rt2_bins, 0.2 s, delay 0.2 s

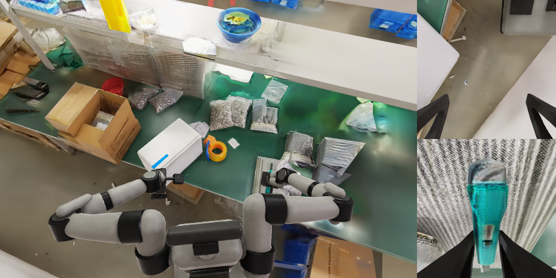R 338 -338 49, 24 -8 -97, 30 95 -1, 28. L 304 194 179, 1 3 -100, -100 -3 -1, 89. Camera -118 -14 1281, 52 -2 -86, -8 -100 -2

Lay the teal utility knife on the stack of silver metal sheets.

0 128 127 128 127 128 127 121 128 128 128 128 128 128 2
